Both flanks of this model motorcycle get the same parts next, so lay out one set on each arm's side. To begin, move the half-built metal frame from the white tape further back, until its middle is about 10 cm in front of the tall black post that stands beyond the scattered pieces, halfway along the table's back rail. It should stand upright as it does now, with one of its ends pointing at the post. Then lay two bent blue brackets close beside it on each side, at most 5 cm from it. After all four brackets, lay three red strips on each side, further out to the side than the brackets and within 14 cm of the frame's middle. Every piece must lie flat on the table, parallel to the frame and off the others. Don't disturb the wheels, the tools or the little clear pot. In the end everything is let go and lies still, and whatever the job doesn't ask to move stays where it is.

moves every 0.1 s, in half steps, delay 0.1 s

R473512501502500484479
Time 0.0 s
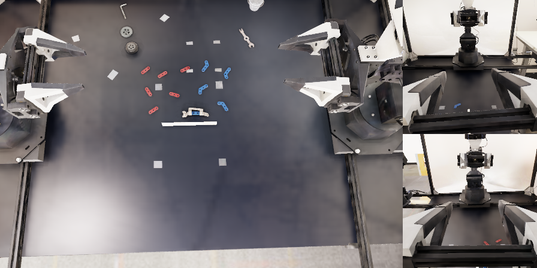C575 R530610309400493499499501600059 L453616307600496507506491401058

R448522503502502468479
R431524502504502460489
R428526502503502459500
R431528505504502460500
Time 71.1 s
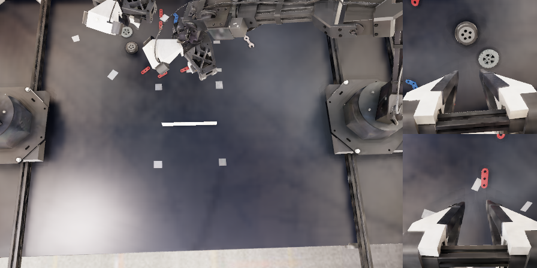C575 R495691349499600506451494587027 L448682377502600498405502530027

R475496499 L450496465499516501500
R477500502 L445500456499522501500
R477506502 L434500447499526501500
R480500502 L452502460500516503500
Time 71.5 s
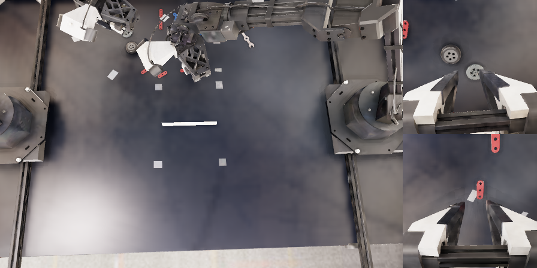C575 R492694348499600506451494587027 L438680370502600499410502543027

R484502501 L459510454500518503500
R486502500 L458520444498524504500
R489504503 L459522437497526503500
R491498503 L476518454497518503500
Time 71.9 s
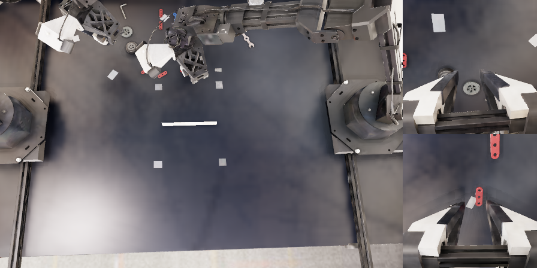C575 R491696348499600506451494587027 L432680363502600499415502552027

R491498503 L486522459497518503500
R493498501 L490526457498522504500
R494500500 L493528457498522504500
R494500500 L494524462497520503500
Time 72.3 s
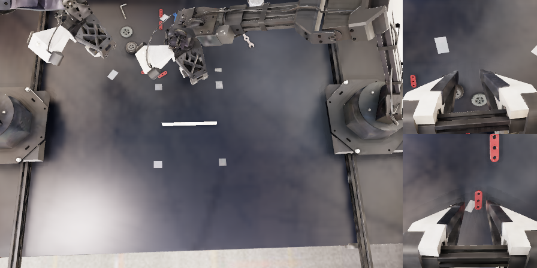C575 R491697349498600506452494587027 L431683358502600499421502561027

L492522469497516503500
R497498500 L494520473498510504500
R497500497 L495520474498508504500
R497500500 L496522473497508506500
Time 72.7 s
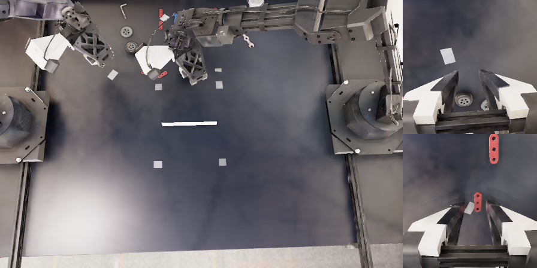C575 R490698349498600506452493587027 L431684355502600499425502566027

R497504500 L495520474497506506500
R499506499 L495520477498506504500
R497504500 L493518481498504504500
R500504500 L495514486
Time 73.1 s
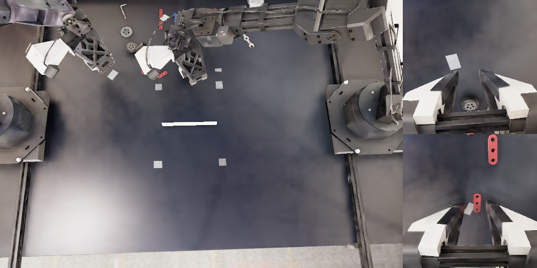C575 R490698349497600507452493587027 L431685352502600500427502568027

R499504499 L496512490
R501504499 L495514489496502504500
R501504499 L495514491496502504500
R500504500 L493514490497502506500
R501504499 L495512491
R501504499 L497508494
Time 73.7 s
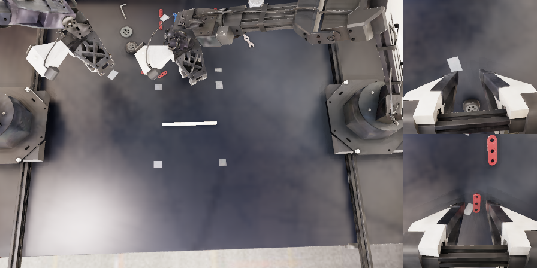C575 R490698349497600507452493587027 L430687351501600499428502569027

R501504499 L497506497
R501504499
R501504499
R501504499
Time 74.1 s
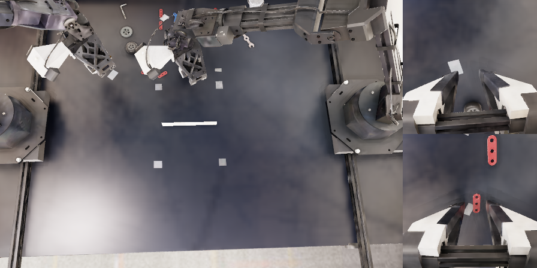C575 R490698349497600507452493587027 L430687351500600498428501569027

R503504497
R501504499499502499485
R500500500499502499485
R500500500500500500485
R501502499499500499492
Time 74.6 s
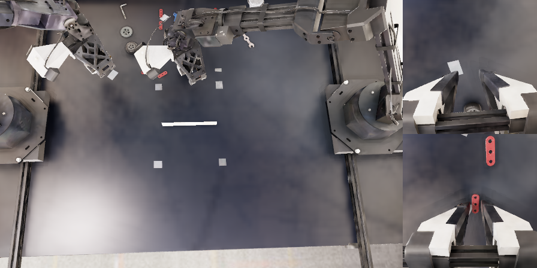C575 R489698349497600507452492587009 L430687351500600498428501569027

R503502497
R503502497
R503490497
R503478497
R504464504500492500500 L508494500
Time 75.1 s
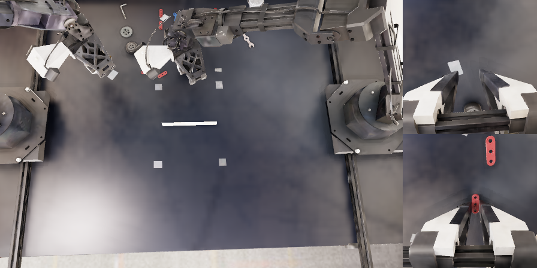C575 R491698349499600506451494587009 L430687351500600498428501569027

R504450510501484501500 L517488500
R510440531501470504500 L534478504
R518436551501462507500 L547470506
R531448573501460507500 L559468507
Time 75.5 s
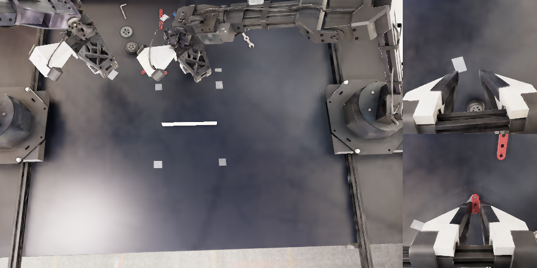C575 R493694350499600505436495577008 L434685350499600498428501569027

R544462585503462506500 L568470505
R534468565503476506500 L555478506
R531472562503476506500 L561490506
R534476565501470504500 L569502506
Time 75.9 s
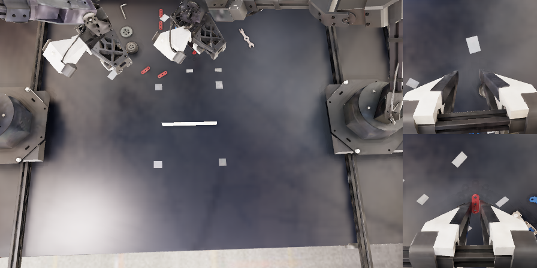C575 R499692362497600505422494562008 L443682351499600498428501569027

R532476557500474506500 L565504505
R538476569501474504500 L562516505
R540476572503468506500 L561528509
R530476557503474506500 L548524507
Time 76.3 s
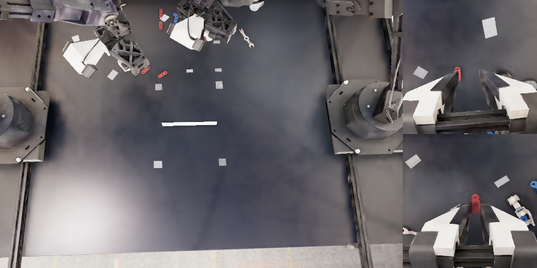C575 R506691372496600504411494545008 L453686351498600497428500569027

R532478557503472506500 L542524504
R531482553501468504500 L541522505
R523480542501476504500 L534516507
R523486542501476504500 L522514506
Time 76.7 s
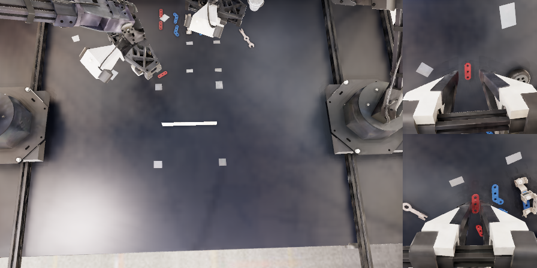C575 R511692380494600503404494528008 L458692351498600497428500569027

R517492536503472506500 L514514506
R515494533501474504500 L513512505
R512502524501474504500 L510510505
R509508516501472501500 L508508503
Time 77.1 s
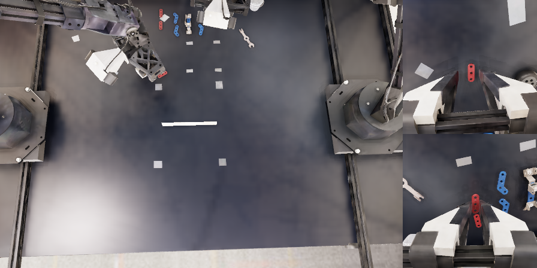C575 R513692385491600502401491508008 L459695352499600498428501569027

R507510510501474501500 L506506503
R505506506500484500500 L506502503
R505508506500492500500 L504502502
R505508506500494500500 L506500503
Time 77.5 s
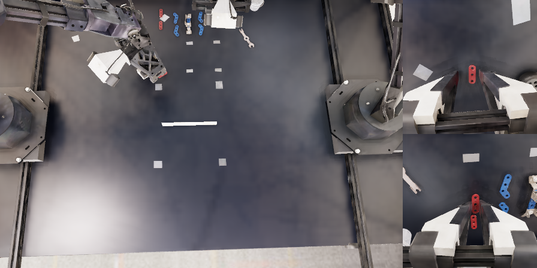C575 R513694386491600502400491497008 L460697352499600498428501569027

R505512506500494500500 L504504502
R507510504 L501504501
R508506503 L501504501
R507500504
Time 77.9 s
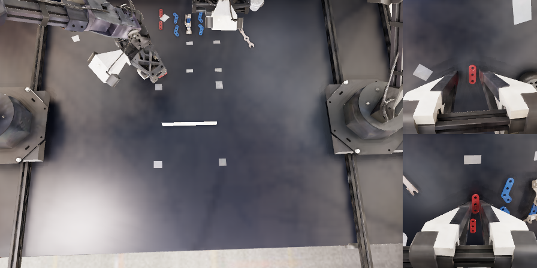C575 R513696386491600502400491495008 L460697352499600498428501569027

R505496506
R505496506
R507496504
R505496506
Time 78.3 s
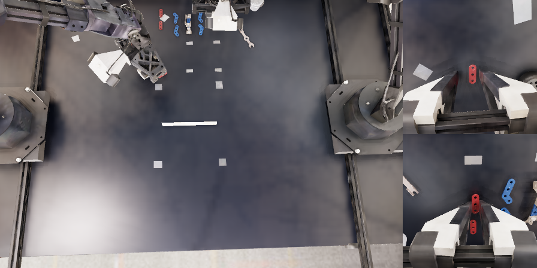C575 R513696386491600502401491495008 L460697352499600498428501569027

R505496506
R504498502
R501498499
R497494500
